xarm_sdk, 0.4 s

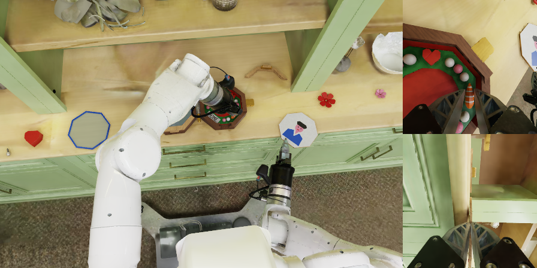R 402 -296 198, 95 -31 0, 0 1 100, 3. L 521 -125 227, -3 -49 -87, -68 -63 38, 13. Camera 89 35 1233, 34 -4 -94, -11 -99 0
right.set_servo_cartesian([401.7, -295.8, 198.2, 90.0, 0.3, 72.2])
right.set_gripper_position(31)
left.set_servo_cartesian([520.6, -124.7, 226.9, 156.5, -18.5, -39.4])
left.set_gripper_position(125)

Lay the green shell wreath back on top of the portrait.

right.set_gripper_position(0)
left.set_servo_cartesian([519.9, -123.6, 237.3, 156.4, -18.6, -39.3])
left.set_gripper_position(0)
